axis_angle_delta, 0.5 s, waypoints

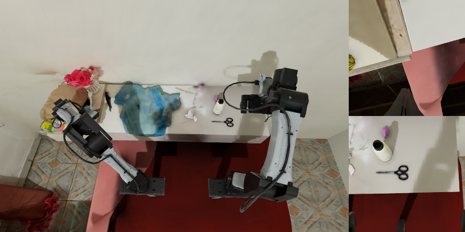R 276 -254 419, 46 2 -89, -1 -100 -2, 98. L 248 505 158, -3 -2 -100, -26 -97 3, 0. Camera -106 47 1062, 46 2 -89, 3 -100 -1

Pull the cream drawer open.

right position: 0.0 0.0 0.0
left position: 0.4 0.8 0.3; rotation: 0.90 -0.41 0.15 1.4
